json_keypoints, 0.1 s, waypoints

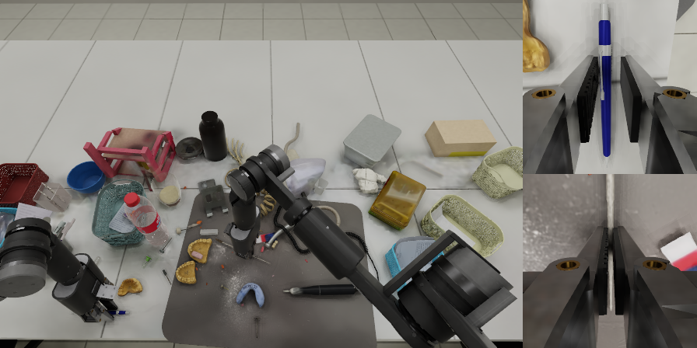R 521 -78 15, 0 0 -100, 91 -41 0, 3. L 377 248 16, -17 0 -99, -98 1 17, 16. Camera 254 -114 771, 57 0 -82, 0 -100 0
{"right": {"points": [520.7, -78.2, 135.3, 510.4, -73.5, 15.3, 531.5, -83.1, 15.3]}, "left": {"points": [397.9, 247.7, 134.5, 359.5, 248.0, 19.4, 394.9, 247.7, 13.2]}}

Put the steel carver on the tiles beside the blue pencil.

{"right": {"points": [521.6, -78.5, 139.3, 511.9, -74.2, 19.4, 530.1, -82.5, 19.3]}, "left": {"points": [398.7, 249.1, 134.6, 358.9, 247.7, 19.8, 396.1, 247.8, 13.1]}}
